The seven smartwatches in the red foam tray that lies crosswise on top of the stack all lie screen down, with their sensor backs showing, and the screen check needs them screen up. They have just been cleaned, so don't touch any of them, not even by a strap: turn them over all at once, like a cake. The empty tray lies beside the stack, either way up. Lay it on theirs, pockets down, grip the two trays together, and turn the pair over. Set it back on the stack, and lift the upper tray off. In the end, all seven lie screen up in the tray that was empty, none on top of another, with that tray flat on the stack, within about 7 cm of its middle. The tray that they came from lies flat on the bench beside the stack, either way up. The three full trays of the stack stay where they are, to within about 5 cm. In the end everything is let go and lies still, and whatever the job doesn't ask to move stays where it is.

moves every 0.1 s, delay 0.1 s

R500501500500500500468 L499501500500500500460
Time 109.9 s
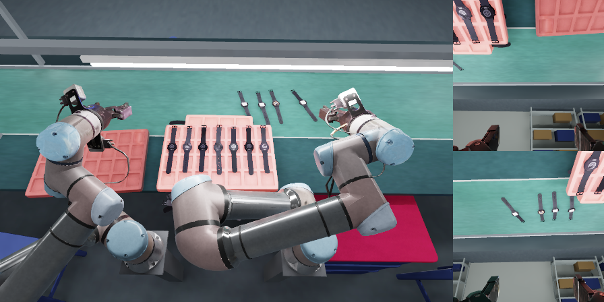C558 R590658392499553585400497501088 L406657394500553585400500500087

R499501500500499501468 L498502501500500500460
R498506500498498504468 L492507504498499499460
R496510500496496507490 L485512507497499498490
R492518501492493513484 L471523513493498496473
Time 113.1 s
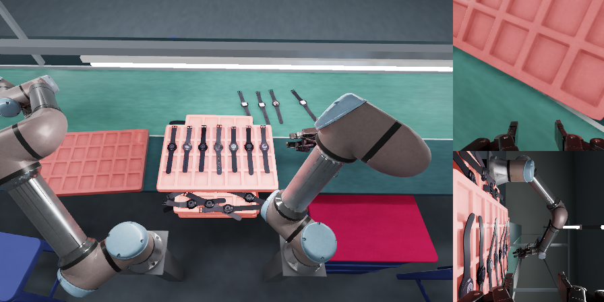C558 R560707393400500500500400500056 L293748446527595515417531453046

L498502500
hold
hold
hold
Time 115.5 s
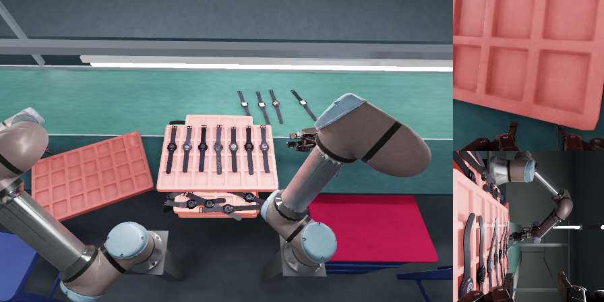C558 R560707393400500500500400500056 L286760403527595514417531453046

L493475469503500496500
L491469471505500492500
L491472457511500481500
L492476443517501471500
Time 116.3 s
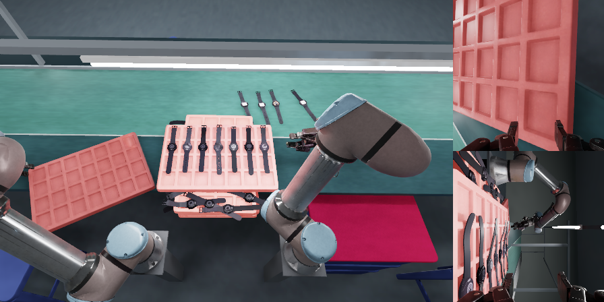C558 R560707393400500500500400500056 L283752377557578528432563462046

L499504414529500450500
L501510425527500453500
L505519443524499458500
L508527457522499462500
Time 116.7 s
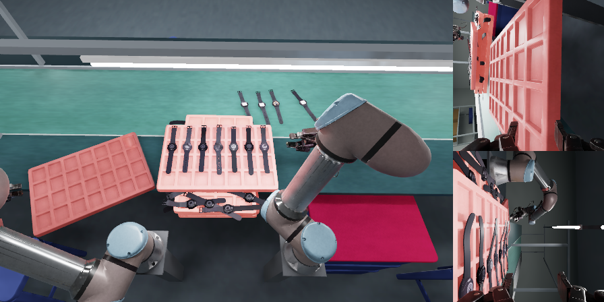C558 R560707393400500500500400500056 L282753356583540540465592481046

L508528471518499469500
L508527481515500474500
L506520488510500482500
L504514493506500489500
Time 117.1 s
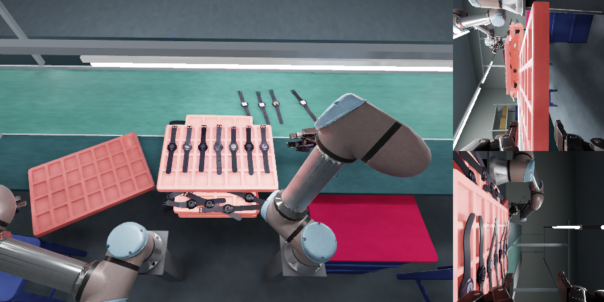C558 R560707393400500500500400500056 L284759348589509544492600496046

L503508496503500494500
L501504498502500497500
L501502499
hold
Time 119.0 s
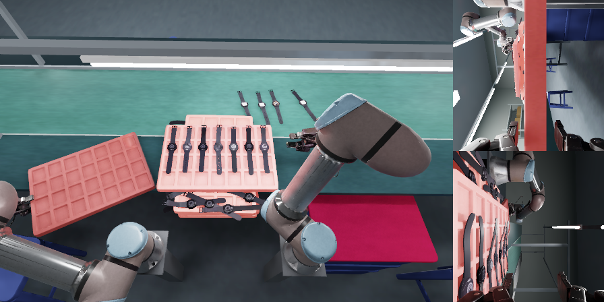C558 R560707393400500500500400500056 L296762351590499544500600500046

L506497504500500500460
L502497502
L501497502500500501468
L500498501500500501478
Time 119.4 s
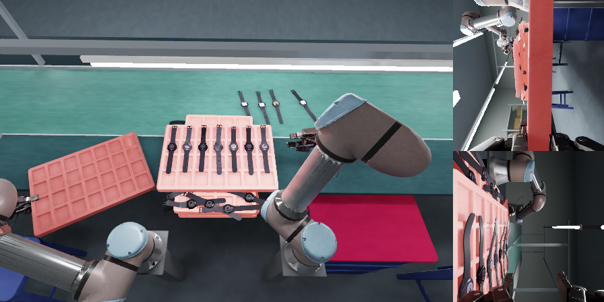C558 R560707393400500500500400500056 L298762352590499544501600500023

L500498501500500501478
L500498501500500500478
hold
hold
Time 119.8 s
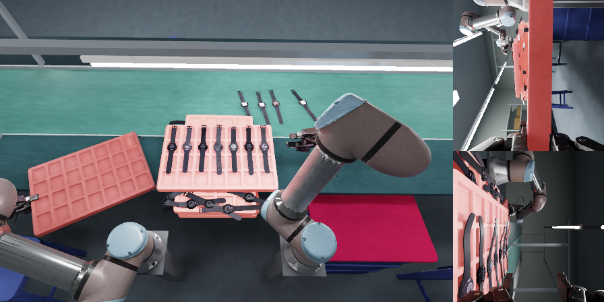C558 R560707393400500500500400500056 L298761352590500544500600500023

hold
hold
hold
hold
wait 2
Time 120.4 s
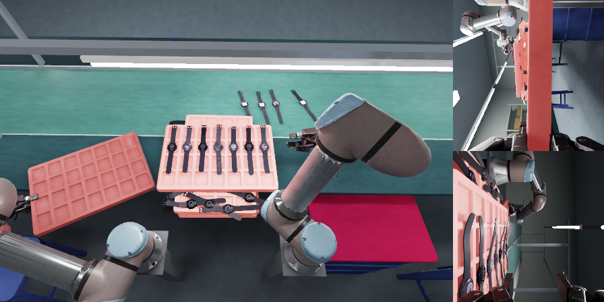C558 R560707393400500500500400500056 L298761352590499544501600500023

L500502499
L500501499
L500499499
L499491499
L499483499500500499490
L499466501501501498490
L499450503501502498490
L501433510501504498490
L503421517501505498490
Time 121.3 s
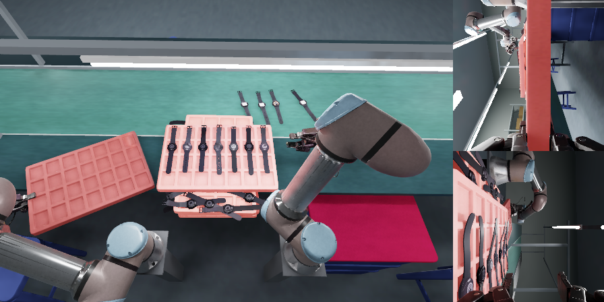C558 R560707393400500500500400500056 L298755352590498544502600500023

L508412527501507498490
L513407534500509498490
L526411539500511499490
L538416542500512499490
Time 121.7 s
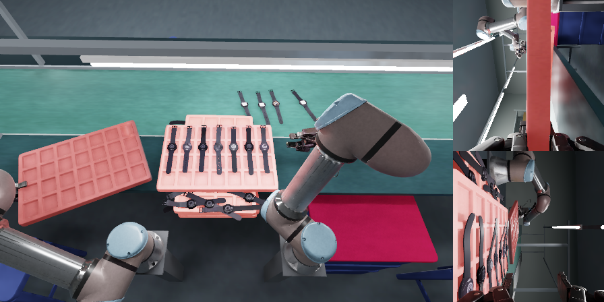C558 R560707393400500500500400500056 L299735358592496539505600501023

L560432543500512500490
L578446542500512500490
L598461541500512500490
L611472540500512500490
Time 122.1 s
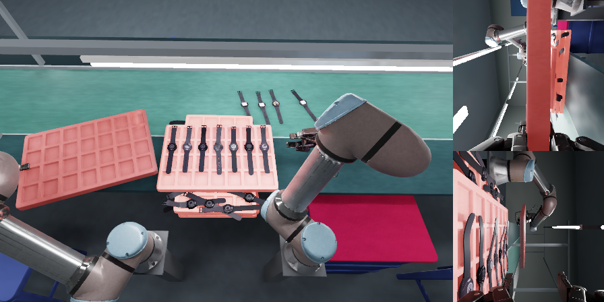C558 R560707393400500500500400500056 L312718368595495529505600500023

L621480539500512500490
L627484538500512500490
L631487538500512501490
L633488537500512501490
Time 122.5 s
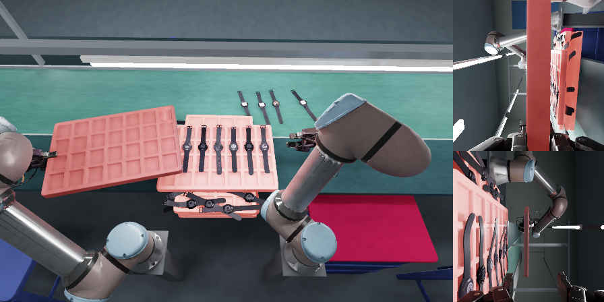C558 R560707393400500500500400500056 L340713378598495520506600499023

L634488537500512501490
L634489536501512500490
L634490533501511500490
L633491531501510500490
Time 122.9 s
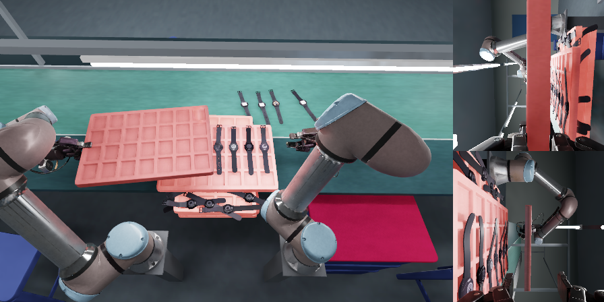C558 R560707393400500500500400500056 L372710387599495510505600499023

L631492524500508500490
L630494519500506500490
L622495512500504501490
L615497507
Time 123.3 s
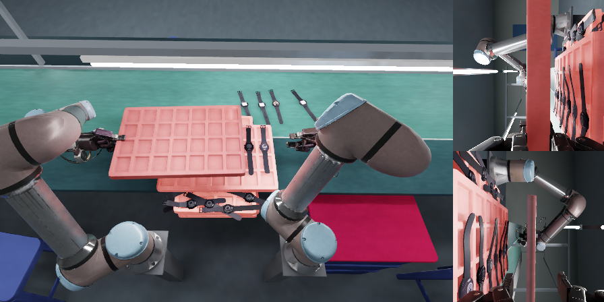C558 R560707393400500500500400500056 L403708394600495502505600498023

L596498503
L579499501
L556499500
L537499499
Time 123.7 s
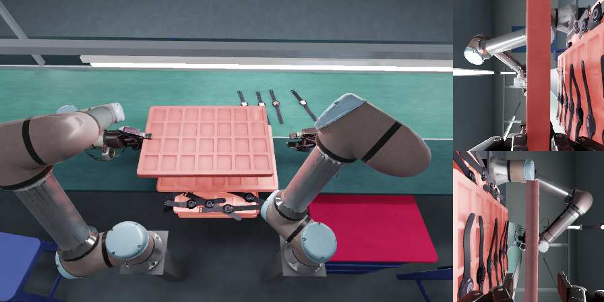C558 R560707393400500500500400500056 L428708395600495501505600498023

L522499499
L512499499
L506499499
L503499499
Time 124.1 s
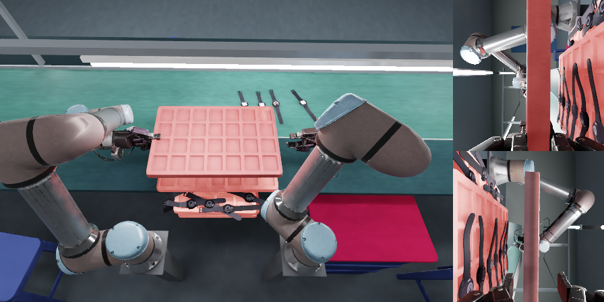C558 R560707393400500500500400500056 L435708395600496501504600498023

hold
hold
hold
hold
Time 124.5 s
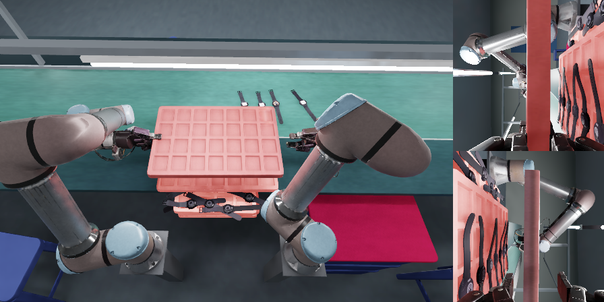C558 R560707393400500500500400500056 L435708395600496501504600499023

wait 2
R497501501
R494501502
R481503506
R469504509499499501500
R459505508
R453504506
R459503504
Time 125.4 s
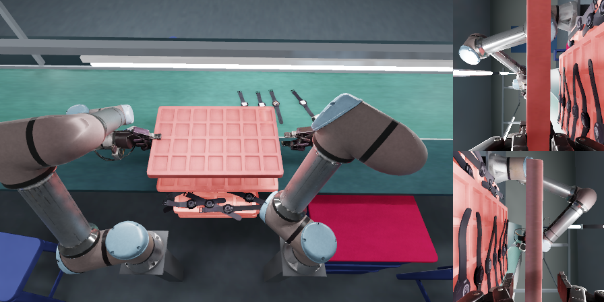C558 R554708395400500499500400500056 L435707394600496501504600499023

R467502502
R479500500500500500460
R488500500500500499460
R494500500500500499460
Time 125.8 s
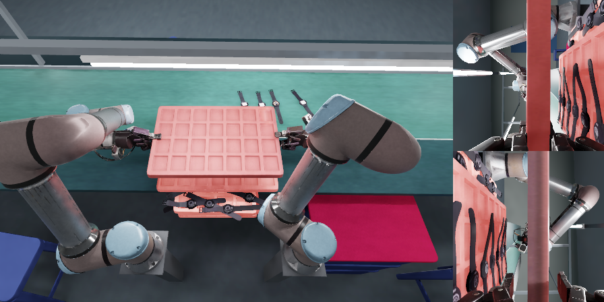C558 R546709396400499499501400501056 L435708395600496501504600499023

R498500500
R499500500500500500460
R500500499500500500476
R500500499500500500478 L500500500500500500479
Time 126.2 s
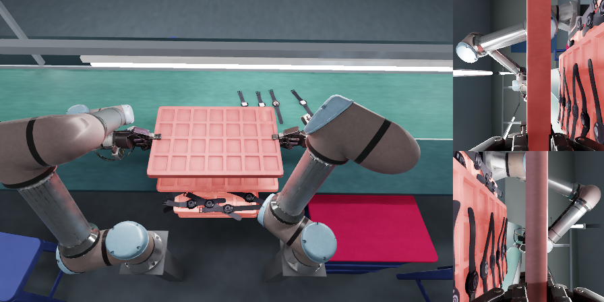C558 R545709396400500499500400501022 L435708395600496501504600499022

R500499499500500500478 L500500500500500500479
R500499499500500500478 L500500500500500500479
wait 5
R499500500 L499500500500501500490
R498500499 L498500499
R491500495503500500490 L491500494503505500490
R484500490505500500490 L484500489505508500490
R469500481510500500490 L469500478509514500490
R457500474513500500490 L457500469513520501490
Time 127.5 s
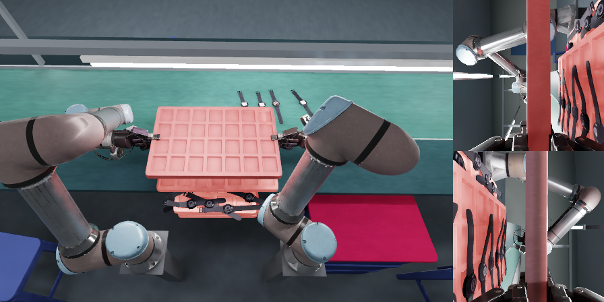C558 R543708394400500499500400499022 L433708394600496498504600500022

R444499464518500500490 L444499458517525503490
R435499457521500500490 L434499451520528504490
R430496451524500501490 L428497445523526506490
R427494447526500501490 L425496442526524507490
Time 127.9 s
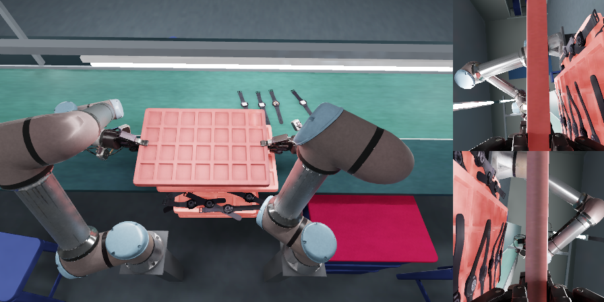C558 R531708386400500499500401486022 L421707385598499479504599513022

R428491444529500501490 L425493439528518507490
R429489443531500501490 L426489437531514506490
R431486442534500501490 L429486436533510505490
R433485441536500501490 L431484436535506505490
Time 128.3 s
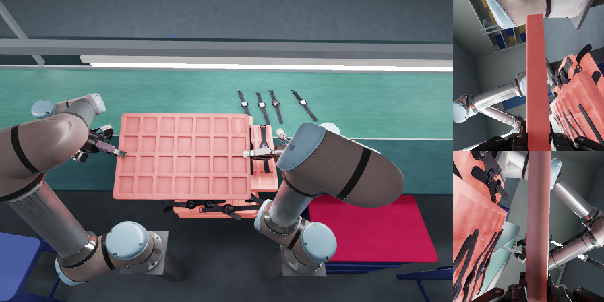C558 R513706373400500498501407464022 L403706371593510464504594534022

R436483442539500501490 L434483437538504504490
R438482442541500501490 L436482438541502503490
R442479444544500501490 L441480440544501503490
R446478446547500502490 L444479442547500502490
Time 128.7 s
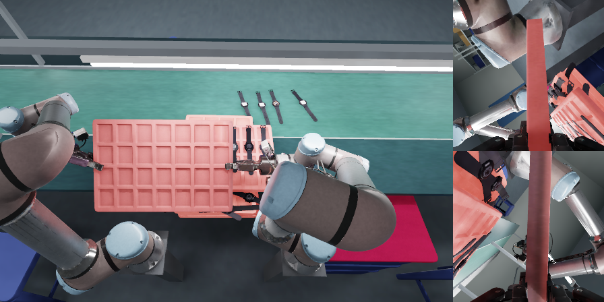C558 R497701359400500498501423436022 L387702357591523466503579561022

R454474450552500502490 L452476447552500503490
R460471454555500502490 L459474451556500503490
R470469460560500502490 L468473458560500503490
R477467465563500502490 L476472463563500504490
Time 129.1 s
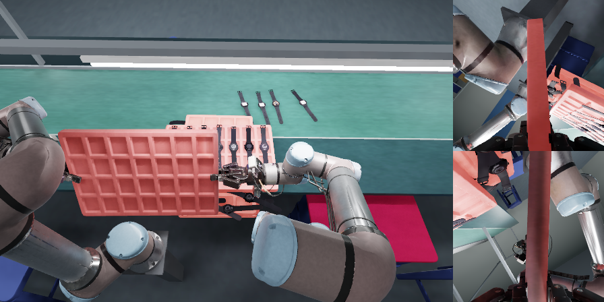C558 R485695347400500498502456410022 L375696344591536479502547588022

R486471474564500502490 L484476473564500502490
R492475483565500502490 L491479482565500500490
R500485494563501502490 L499489495564501496490
R506494504562501502490 L506496505563502493490
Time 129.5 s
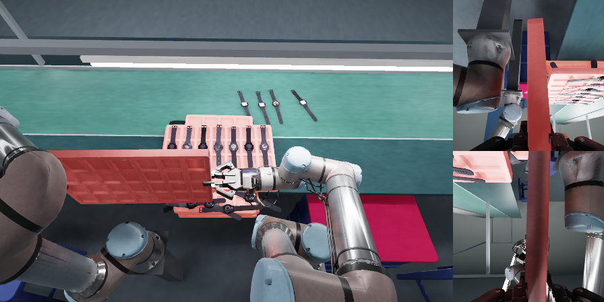C558 R480688340400500497503507400022 L370690337591541500502496600022

R515507515559501502490 L515507516560505491490
R522516523557501502490 L522515524557507489490
R533529533554501502490 L533527534553510488490
R541539540551501502490 L541535541551512488490
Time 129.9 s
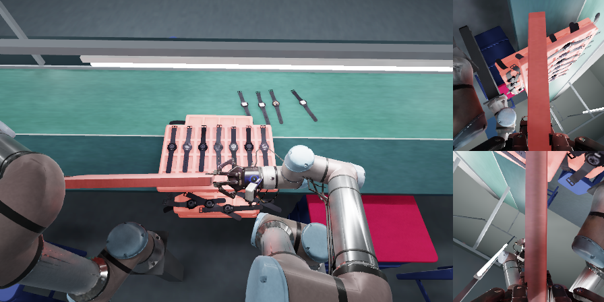C558 R483689342400500498502554416022 L373691340594529515503447585022

R552546548547501502490 L552543549547514489490
R560551554544501502490 L559548553544515490490
R567545559540501501490 L567544558539515492490
R572539562536501501490 L572538560536514493490
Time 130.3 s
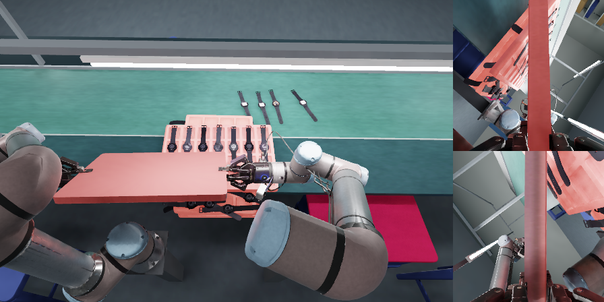C558 R494699352400500499501583444022 L385700351598514513504418557022

R577525564532500500490 L577526562532513495490
R581514566529500500490 L581516563529511496490
R580508566526500499490 L580510562526510497490
R579504565524500499490 L579507561523509497490
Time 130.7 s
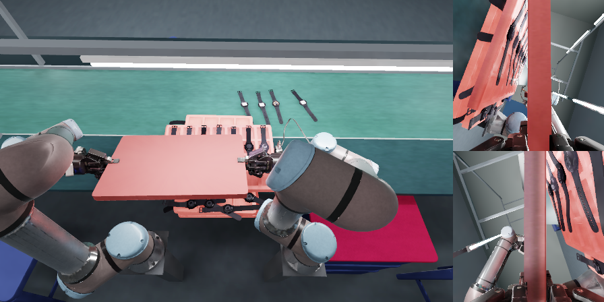C558 R512706367400500499500595469022 L403707367600506505504405531022

R573509562521500500490 L572510558520509498490
R567514560518500500490 L566513556518510499490
R558520555516500501490 L557518551515510500490
R551524551514501501490 L550521548514510500490
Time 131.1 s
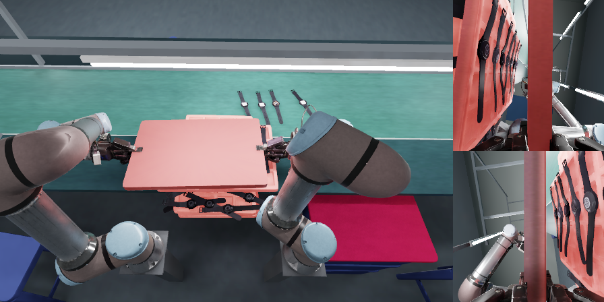C558 R530707382400501499501599486022 L420710381600504498504401514023

R540524542511501501490 L540520539511508500490
R532522535509501501490 L532519532509507500490
R523517525506500500490 L522514522506505500490
R515512517504500500490 L515510515504503500490
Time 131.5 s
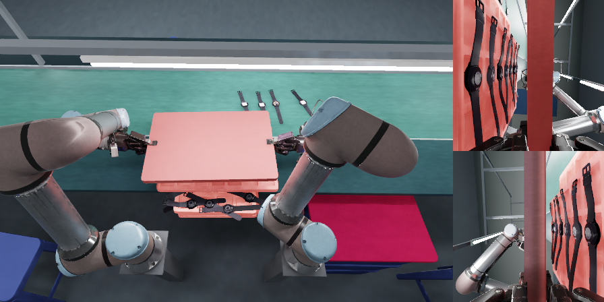C558 R540713392400500499500600496022 L431714391600504491505400504023

R509507510 L508506509502502500490
R506504506 L505503505
R503503504 L502502502
R502502503
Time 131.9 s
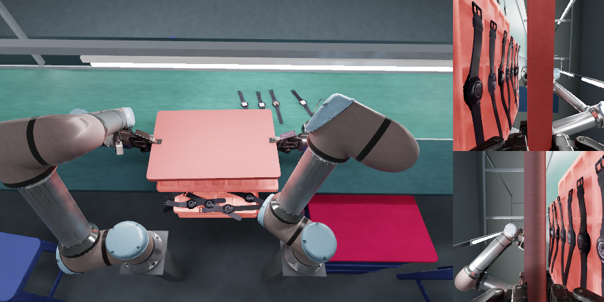C558 R543715395400500499500600499022 L433716393599504489505400501023

R502501502
R501501502
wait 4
R500503500 L499502500
R500506499 L499504501501501499490
R499515497501502500490 L498512501501501497490
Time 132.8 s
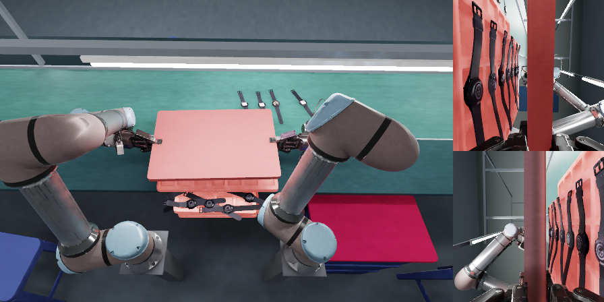C558 R543715395400500499500600499022 L434716394599504489505400501023

R499524496 L498520502501502495490
R499526496 L498522502501501495490
R499526497 L498523501500501496490
R499520498 L499516501500500498519
